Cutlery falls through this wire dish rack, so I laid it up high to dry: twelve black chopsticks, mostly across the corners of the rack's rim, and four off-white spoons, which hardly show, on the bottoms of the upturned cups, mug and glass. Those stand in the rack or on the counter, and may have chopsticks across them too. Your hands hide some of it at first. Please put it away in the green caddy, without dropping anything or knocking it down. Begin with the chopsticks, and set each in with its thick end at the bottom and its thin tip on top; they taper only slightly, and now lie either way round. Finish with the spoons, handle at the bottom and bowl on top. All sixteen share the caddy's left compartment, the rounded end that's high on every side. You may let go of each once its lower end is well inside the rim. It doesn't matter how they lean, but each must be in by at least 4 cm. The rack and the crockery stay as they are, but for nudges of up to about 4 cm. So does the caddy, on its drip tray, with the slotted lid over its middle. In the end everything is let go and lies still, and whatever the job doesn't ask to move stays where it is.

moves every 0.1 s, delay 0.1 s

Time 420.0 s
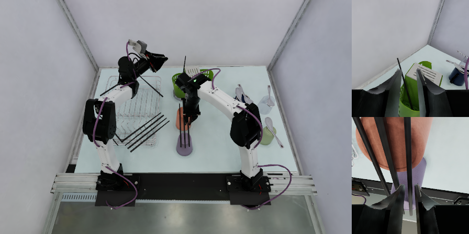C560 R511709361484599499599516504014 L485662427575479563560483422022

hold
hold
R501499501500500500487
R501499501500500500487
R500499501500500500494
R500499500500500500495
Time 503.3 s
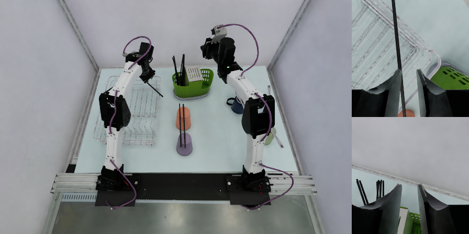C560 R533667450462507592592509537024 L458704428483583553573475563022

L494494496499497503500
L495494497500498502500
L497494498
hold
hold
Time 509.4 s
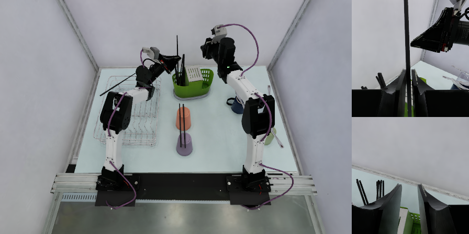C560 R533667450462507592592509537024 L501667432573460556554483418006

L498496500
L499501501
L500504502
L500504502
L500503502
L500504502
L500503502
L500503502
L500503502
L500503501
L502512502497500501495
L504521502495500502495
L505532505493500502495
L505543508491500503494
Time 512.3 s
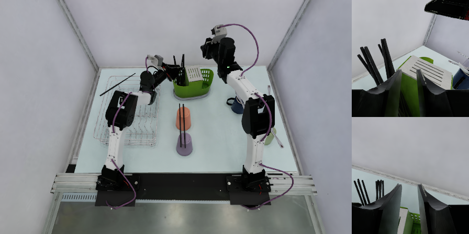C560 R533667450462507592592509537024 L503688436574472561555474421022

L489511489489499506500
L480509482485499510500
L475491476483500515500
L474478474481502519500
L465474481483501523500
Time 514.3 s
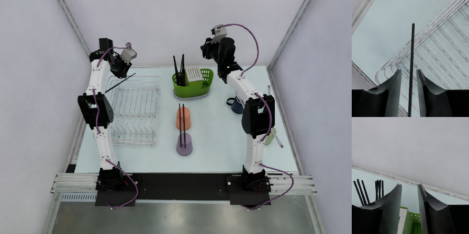C560 R533667450462507592592509537024 L426701433526581553569522431022

L493501497499502502500
L495492499
L495490500
L495490500
L496490500
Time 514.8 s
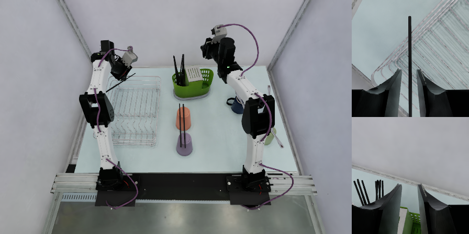C560 R533667450462507592592509537024 L424705432525584549567522429022

L496490500
L497490500
L499490501
L501491501
L503493501
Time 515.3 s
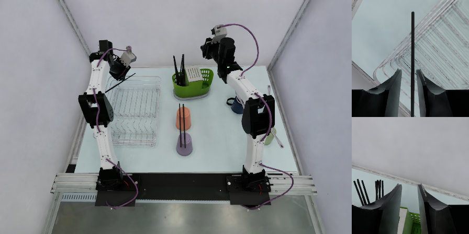C560 R533667450462507592592509537024 L423705432524584549567522429022

L503495500
L503495500
L502495500
L502496500
L501496500
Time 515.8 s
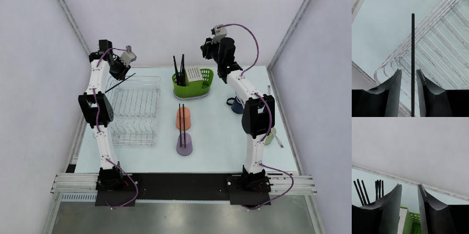C560 R533667450462507592592509537024 L423704432525583550567522429022

L501496500
L501496500
L500496500
L500496500
L500497500
L500497500
L500497500
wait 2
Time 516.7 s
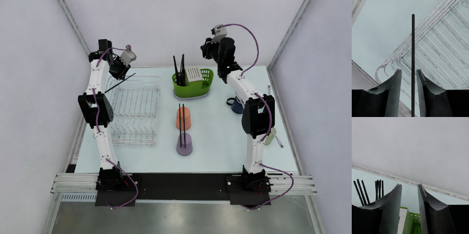C560 R533667450462507592592509537024 L423703432526583550567522429022

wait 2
L498508500498500500500
L495514500496499500500
L495525500494499499500
L496536501492499499500
L496545500490499499500
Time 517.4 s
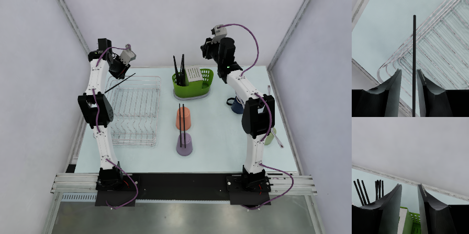C560 R533667450462507592592509537024 L423701433525582551567523429022

L497550500489499499500
L498548500489500499500
L498541499491500499500
L498534499492500499500
L498528499494500499500
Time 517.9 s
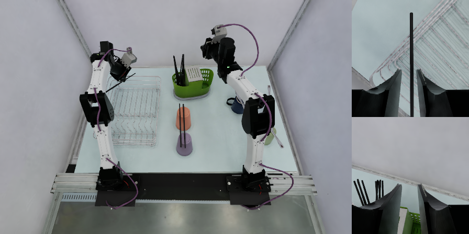C560 R533667450462507592592509537024 L423708433526584547567519428022

L498527499494500500477
L498528499494500500477
L498528499494500500486
L498526499494499500500
L498525499494499500500
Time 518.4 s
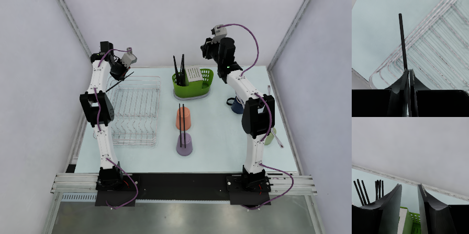C560 R533667450462507592592509537024 L423708433526584547567519428000

L498525498494499500500
L498522496494499500500
L498520494494499500500
L498506495497498499500
L499492496501497499500
L508467502508494497500
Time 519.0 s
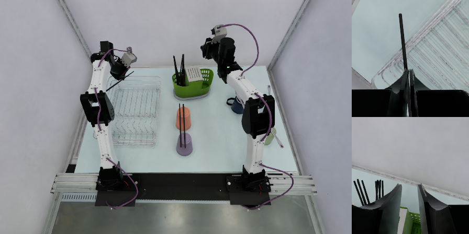C560 R533667450462507592592509537024 L423708434526584548567520428000

L516443508514492494500
L534418517523490489500
L549393527532489485500
L564370534541490479500
L572360535546490474500
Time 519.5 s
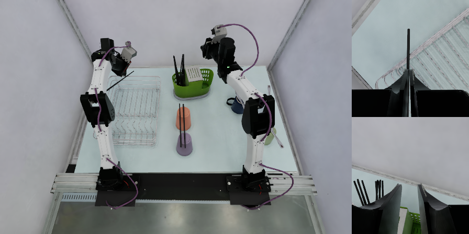C560 R533667450462507592592509537024 L426703438527579556574520436000

L570366529546490467500
L565376521544490462500
L561386512541492456500
L558386506541494452500
L556385495540498449500
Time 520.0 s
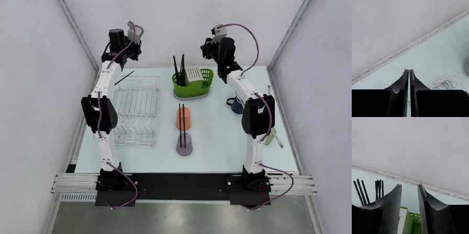C560 R533667450462507592592509537024 L454671449539534586588515454000

L554381485541501447500
L557390471540507451500
L559400459539512455500
L564425449535515466500
L565445443532517475500
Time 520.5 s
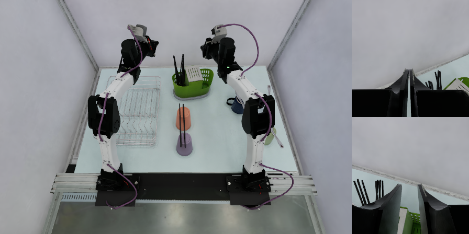C560 R533667450462507592592509537024 L477657448549487586585484449000

L557466446525515484500
L549481453520513490500
L532491468514508494500
L520500482509504496500
L510502491505502496500
